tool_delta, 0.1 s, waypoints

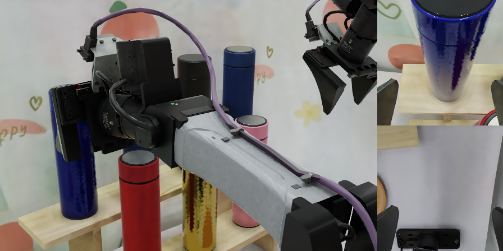R 303 325 961, -26 89 37, 81 -1 58, 87. L -152 294 714, -64 21 74, 76 0 65, 87. Camera 631, 0 36 93, 100 0 0

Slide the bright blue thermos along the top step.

L519501497499506498500
